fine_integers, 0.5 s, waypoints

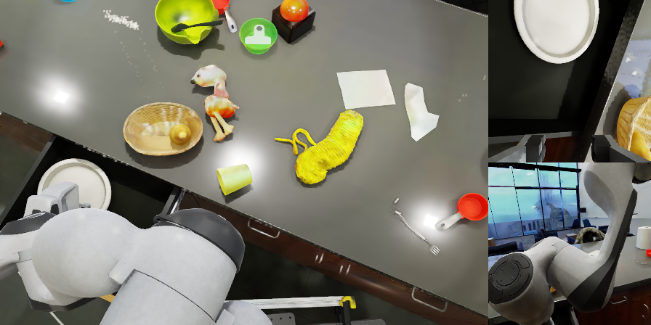R 328 360 112, 44 -34 -83, 86 -10 50, 36. Camera 146 -22 1004, 31 -2 -95, -8 -100 0
32785,35979,11239,19824,16271,1754,3627

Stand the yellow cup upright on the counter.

37919,16381,8757,15511,18730,-2322,3848
